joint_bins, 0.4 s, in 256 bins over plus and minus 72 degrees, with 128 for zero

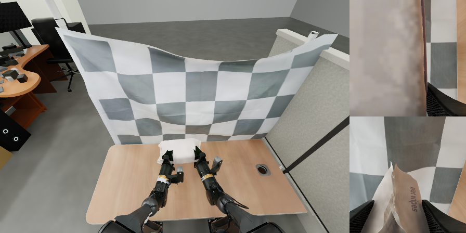R joints 18 70 -11 5 -51 87, 306 -69 198, 97 26 -3, -3 -2 -100, 55. L joints -27 70 -10 -14 -54 98, 302 59 191, 97 -24 -4, -4 0 -100, 68. Camera -83 31 857, 71 0 -71, -3 -100 -3

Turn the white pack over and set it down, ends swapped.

128 128 128 128 128 128 41 128 128 128 128 127 128 68
